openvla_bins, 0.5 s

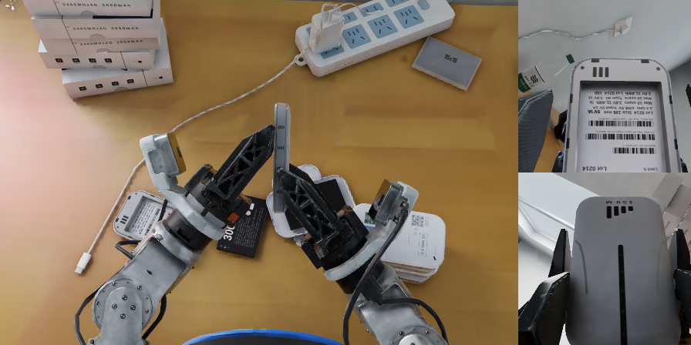R 28 1 619, -59 -80 -7, 3 -11 99, 63. L 11 -36 617, 65 -75 -10, -4 9 -99, 78. Camera 739, 0 -43 -91

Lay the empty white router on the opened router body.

128 128 128 128 128 128 151 132 128 128 128 128 128 243
